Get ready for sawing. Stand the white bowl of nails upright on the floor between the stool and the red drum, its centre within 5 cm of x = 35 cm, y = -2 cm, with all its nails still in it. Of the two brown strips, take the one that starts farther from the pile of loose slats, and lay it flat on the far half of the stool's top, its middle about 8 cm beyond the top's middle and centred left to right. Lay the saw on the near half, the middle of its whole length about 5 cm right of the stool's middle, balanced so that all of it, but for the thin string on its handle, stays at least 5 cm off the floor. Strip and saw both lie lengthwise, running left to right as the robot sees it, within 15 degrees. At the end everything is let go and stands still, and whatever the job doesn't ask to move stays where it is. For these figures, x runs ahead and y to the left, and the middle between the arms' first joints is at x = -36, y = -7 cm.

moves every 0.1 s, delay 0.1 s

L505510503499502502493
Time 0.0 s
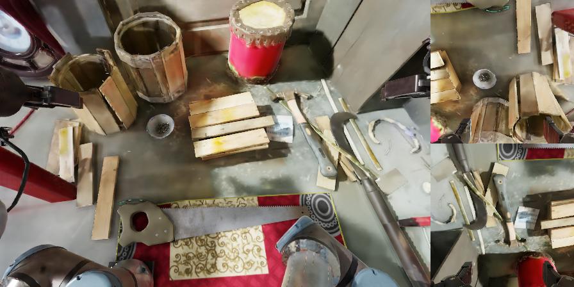C564 R592593317500587549400499501088 L418594317503588548400501505088

L510521507498504505493
L519540513495509510478
L527557519493512513478
L534571523492516517465
L539581526491518519466
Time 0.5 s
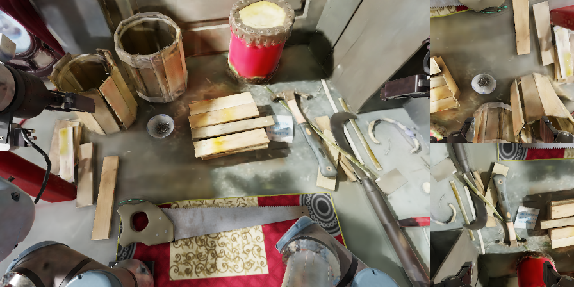C564 R592593317500587549400499501088 L423604321499590544401493512070

L542586528491520521461
L544589529492521522464
L545590530492521523477
L545590530493522524483
L546590530494523525495
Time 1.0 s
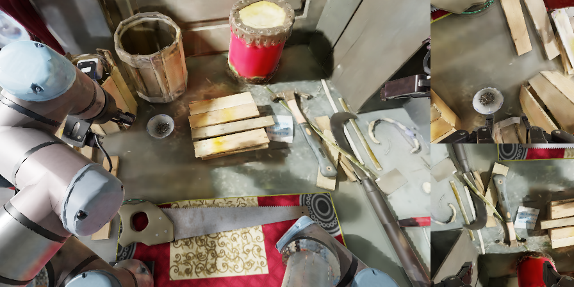C564 R592593317500587549400499501088 L434628329489592537408476532033

L547590531495523526500
L547589531497524526500
L548589531498525526500
L543587528499523524500
L538584525499521521500
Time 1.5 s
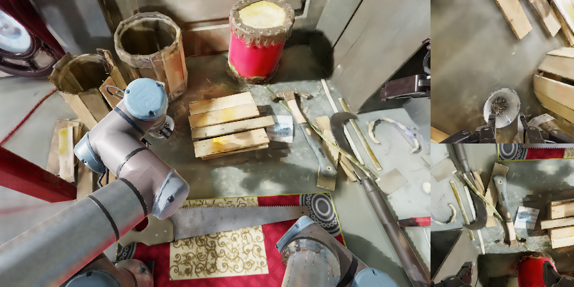C564 R592593317500587549400499501088 L450657340472588538431454556030

L528572518499515516500
L519561512499511511500
L511542507500506507500
L506526503500504504500
L503515502
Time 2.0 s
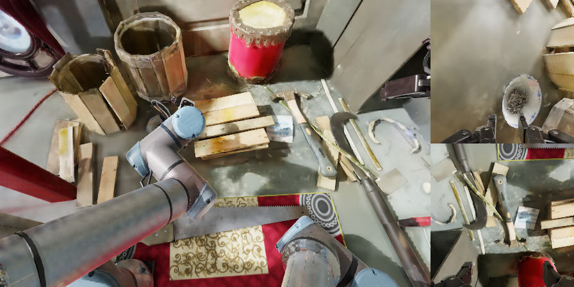C564 R592593317500587549400499501088 L457676345466584542445446564030

L501507501
L500504500
L500502500
hold
hold
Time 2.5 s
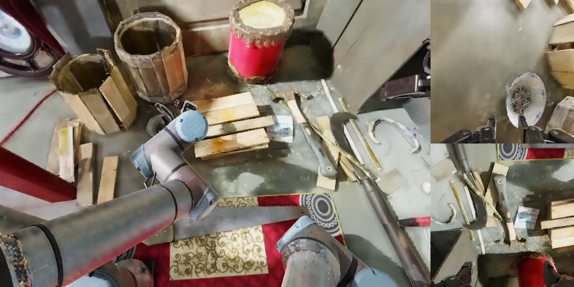C564 R592593317500587549400499501088 L457678345465584542447445565030

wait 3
L493508503
L486517507
L482523509
L480526511
L482525511
L485523510
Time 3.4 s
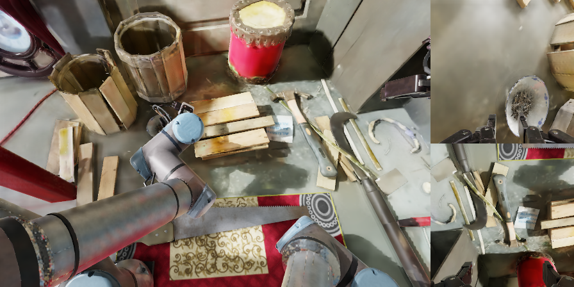C564 R592593317500587549400499501088 L453682347465584542447445565030

L487521509
L489520509
L490519509
L491518509
L494514507
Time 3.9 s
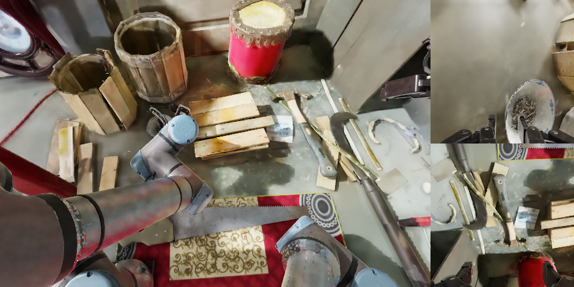C564 R592593317500587549400499501088 L449689350465584542447445565030

L496509504
L498505502500499500470
L499501501500499499470
L499499501500499499470
L500498501
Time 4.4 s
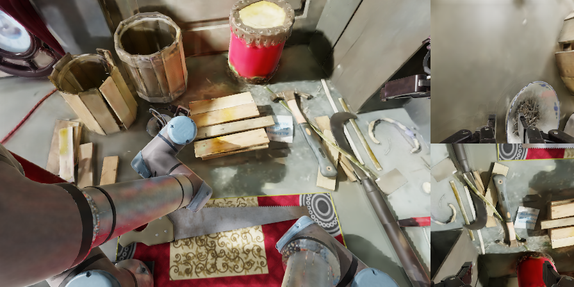C564 R592593317500587549400499501088 L448692351465584542447445565017

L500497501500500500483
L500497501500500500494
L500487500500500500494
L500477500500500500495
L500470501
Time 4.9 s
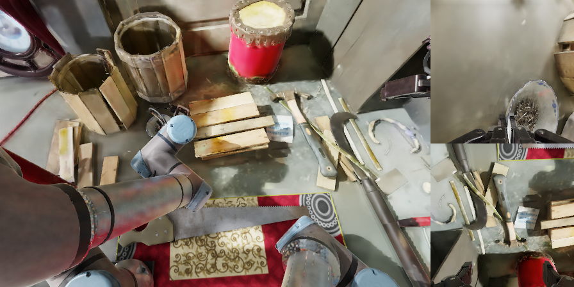C564 R592593317500587549400499501088 L448690351465584542447445565005

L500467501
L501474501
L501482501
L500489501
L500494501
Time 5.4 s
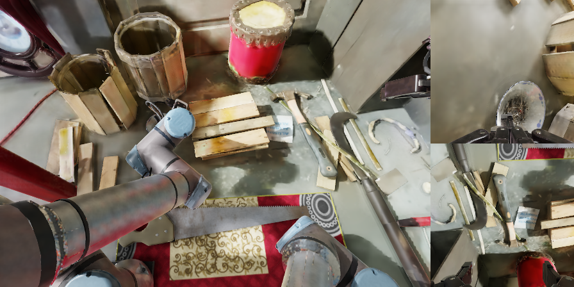C564 R592593317500587549400499501088 L448683351465584542447445565000

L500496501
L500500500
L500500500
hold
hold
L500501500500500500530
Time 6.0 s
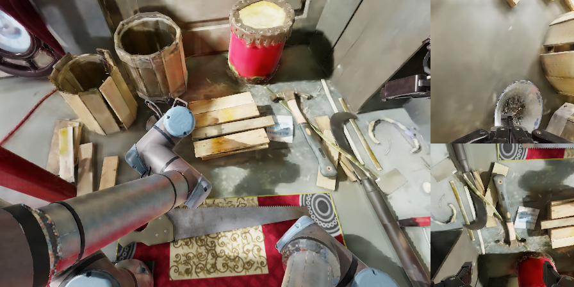C564 R592593317500587549400499501088 L448682351465584542447445565000

L500501500500500500530
L502508498500500500530
L505515497500500500530
L503520498500500500517
L502522500
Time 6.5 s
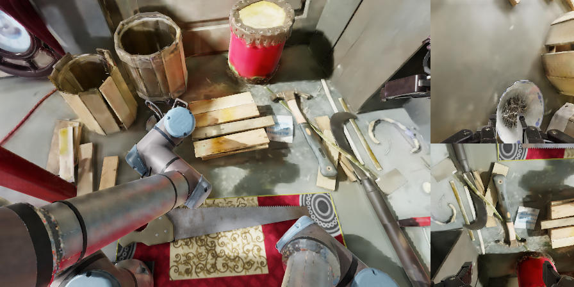C564 R592593317500587549400499501088 L449683351465584542446445564030

L499521502
L497521504
L495519506
L494519507
L495514505
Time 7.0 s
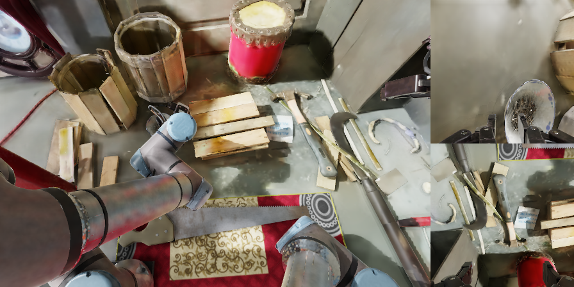C564 R592593317500587549400499501088 L448690352465584542446445564031

L496509503
L498505502499500500470
L499502501499500500470
L500500500500500500470
L500499500
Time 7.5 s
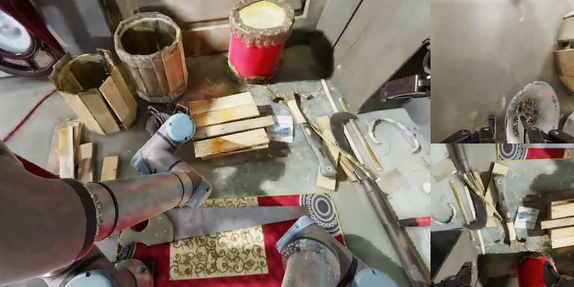C564 R592593317500587549400499501088 L447692353465584542446445564024

L500499500500500500483
L500498500
L500498500
hold
hold
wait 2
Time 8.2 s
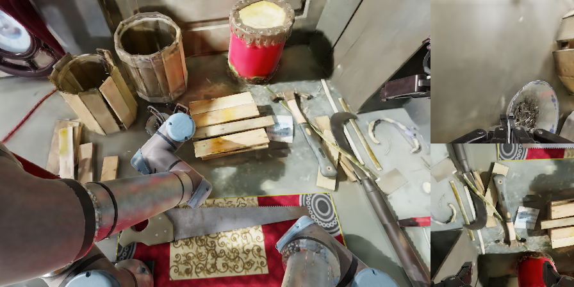C564 R592593317500587549400499501088 L447691353465584542446446564004

L501486500
L501474500
L505460501500497500497
L509450502499495499497
L522438505498488498497
L534428508498482498497
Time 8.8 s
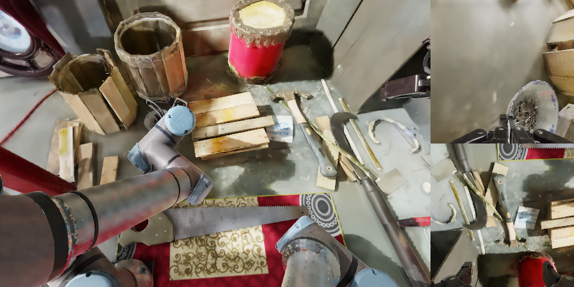C564 R592593317500587549400499501088 L448683353465584541445446563003

L551427515497476497497
L565427522497473496497
L578439531497472496497
L587451538497473496497
L592466545497474497497
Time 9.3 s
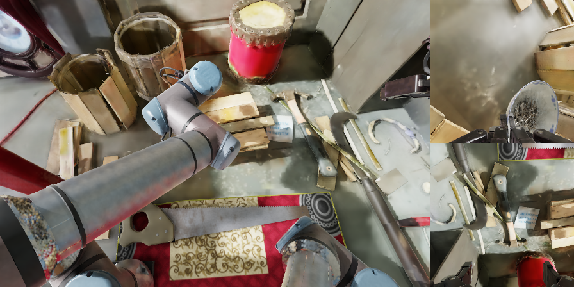C564 R592593317500587549400499501088 L464662359459587529429450550003

L596477551498476497497
L592490560498474496497
L587500567498472496497
L563517572498469495497
L538532576498466495497
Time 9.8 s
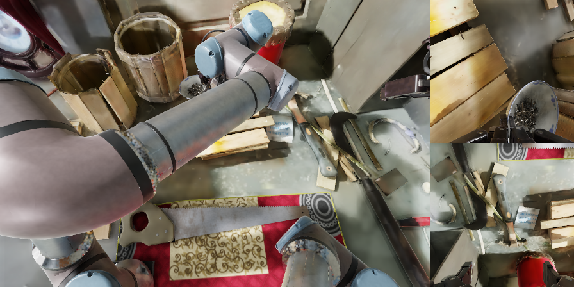C564 R592593317500587549400499501088 L494655378457589514415455527003

L517544565499470495497
L504552555499474496497
L498558538499482497497
L497561524499488498497
L498559514499493499497
